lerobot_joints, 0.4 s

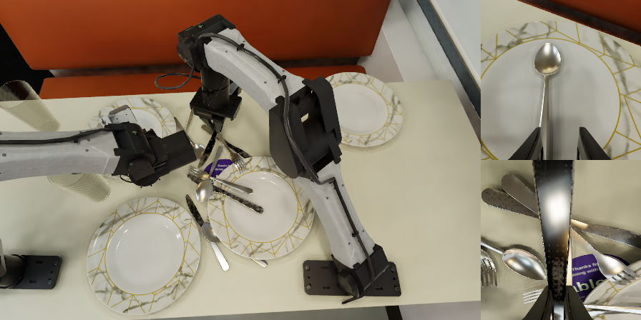R joints 39 139 131 -88 -8 56, 332 -70 88, -16 6 -99, -30 -95 -1, 11. L joints -61 116 79 -56 -54 -96, 293 125 88, 69 43 -58, 54 -84 2, 25. Camera -47 -145 688, 44 2 -90, 2 -100 -2
{"right_j1.pos": 38.9, "right_j2.pos": 138.6, "right_j3.pos": 131.4, "right_j4.pos": -88.1, "right_j5.pos": -8.3, "right_j6.pos": 56.2, "right_grip.pos": 11, "left_j1.pos": -60.7, "left_j2.pos": 115.7, "left_j3.pos": 78.9, "left_j4.pos": -56.5, "left_j5.pos": -54.3, "left_j6.pos": -95.9, "left_grip.pos": 26}

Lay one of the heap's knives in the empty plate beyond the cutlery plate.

{"right_j1.pos": 32.8, "right_j2.pos": 139.1, "right_j3.pos": 131.8, "right_j4.pos": -87.1, "right_j5.pos": -4.0, "right_j6.pos": 46.5, "right_grip.pos": 0, "left_j1.pos": -61.5, "left_j2.pos": 114.3, "left_j3.pos": 79.5, "left_j4.pos": -51.6, "left_j5.pos": -46.2, "left_j6.pos": -84.3, "left_grip.pos": 25}
